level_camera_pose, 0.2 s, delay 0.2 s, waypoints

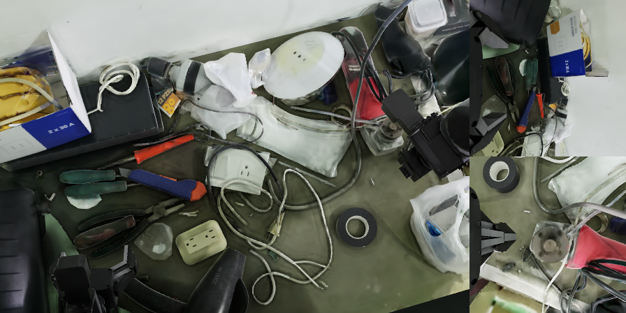R 353 1149 285, -1 100 1, 83 1 56, 0. L -250 1065 119, -9 59 80, 99 0 11, 107. Camera 1199, 0 96 26, 100 0 0
R588787321499600501583501556000 L438766280491559580599500511107

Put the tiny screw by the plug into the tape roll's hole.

R574787319496600502589503545000
